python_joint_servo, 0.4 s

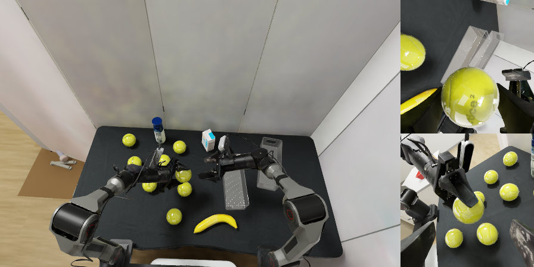R joints 16 100 -63 76 63 -87, 302 -19 226, -2 91 -40, 87 -18 -45, 93. L joints -18 88 -42 -84 40 6, 288 64 179, 29 -78 -56, 53 -36 77, 64. Camera -91 0 1060, 55 0 -83, 4 -100 2
right.servo_j([0.287, 1.752, -1.106, 1.321, 1.106, -1.521])
right.gripper.move(0.093)
left.servo_j([-0.318, 1.538, -0.727, -1.460, 0.699, 0.098])
left.gripper.move(0.064)

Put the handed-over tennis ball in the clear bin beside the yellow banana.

right.servo_j([0.292, 1.775, -1.120, 1.333, 1.111, -1.539])
right.gripper.move(0.092)
left.servo_j([-0.335, 1.564, -0.769, -1.536, 0.739, 0.155])
left.gripper.move(0.049)
